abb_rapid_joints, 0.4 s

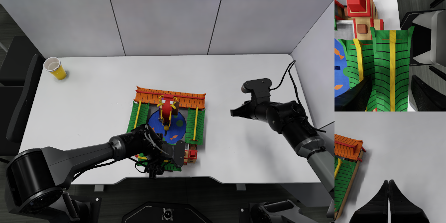R joints 14 75 -51 -4 39 4, 322 -248 203, 52 9 -85, 17 -98 0, 0. L joints -57 97 -58 -4 50 44, 163 35 100, -4 -11 -99, -99 13 3, 59. Camera 2 -5 852, 42 2 -91, 1 -100 -2
T_ROB_R: MoveAbsJ [13.7,75.4,-51.0,-3.8,38.7,3.8], vmax, fine, tool0;
T_ROB_R: g_MoveTo 0.0;
T_ROB_L: MoveAbsJ [-57.0,97.5,-58.0,-4.4,49.8,44.1], vmax, fine, tool0;
T_ROB_L: g_MoveTo 58.7;

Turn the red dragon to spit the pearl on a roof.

T_ROB_R: MoveAbsJ [15.5,75.6,-55.4,-4.8,43.2,6.0], vmax, fine, tool0;
T_ROB_L: MoveAbsJ [-56.8,95.8,-59.4,-4.0,53.5,43.4], vmax, fine, tool0;
T_ROB_L: g_MoveTo 59.5;
